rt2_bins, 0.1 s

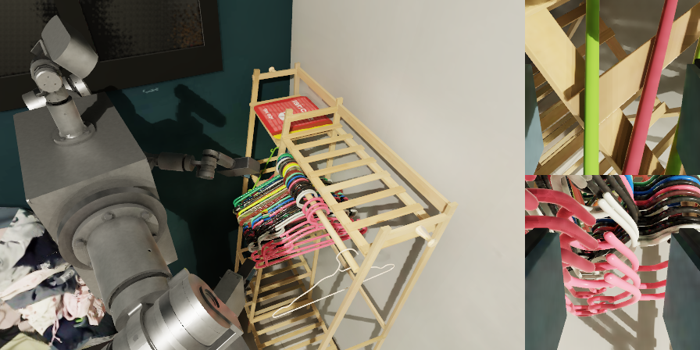R 260 -154 169, 88 47 1, -1 -1 100, 30. L 539 278 63, 67 10 -74, 55 -73 40, 41. Camera 20 -580 955, 41 62 -67, 83 -55 0

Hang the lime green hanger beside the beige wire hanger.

0 128 128 128 128 128 128 161 128 129 128 128 128 128 124
